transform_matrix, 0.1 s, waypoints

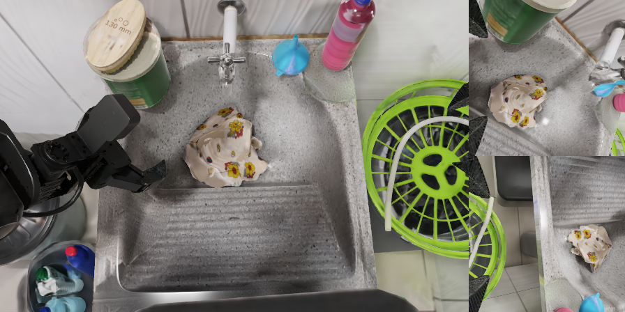R 374 -353 105, 3 47 -88, 100 -8 -1, 95. L 394 152 86, 45 -40 -80, -78 -61 -13, 95. Camera 153 11 822, 27 -1 -96, -2 -100 0
right matrix: 0.073 0.997 0.032 0.374 0.878 -0.079 0.471 -0.353 0.472 -0.006 -0.881 0.105; gripper: 0.095
left matrix: 0.431 -0.784 0.447 0.394 -0.686 -0.606 -0.403 0.152 0.587 -0.133 -0.799 0.086; gripper: 0.095

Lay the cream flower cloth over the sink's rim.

right matrix: 0.071 0.997 0.031 0.374 0.882 -0.078 0.465 -0.353 0.466 -0.006 -0.885 0.105
left matrix: 0.429 -0.790 0.439 0.395 -0.690 -0.600 -0.405 0.134 0.583 -0.129 -0.802 0.046; gripper: 0.094
